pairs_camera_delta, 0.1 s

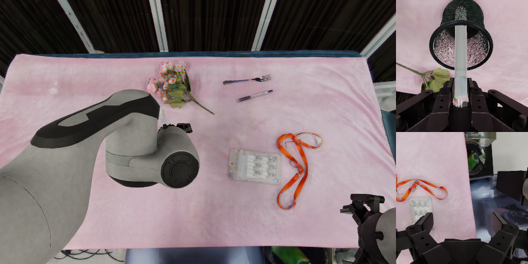R 288 201 494, 2 34 94, -15 93 -34, 85. L -92 -7 767, -19 -23 96, -93 35 -10, 20. Camera 850, -2 -35 -94

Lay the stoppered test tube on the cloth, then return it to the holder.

L: position x=-1 y=-1 z=+0 rotation rx=+0.2 ry=-0.5 rz=+0.0 grip=-13
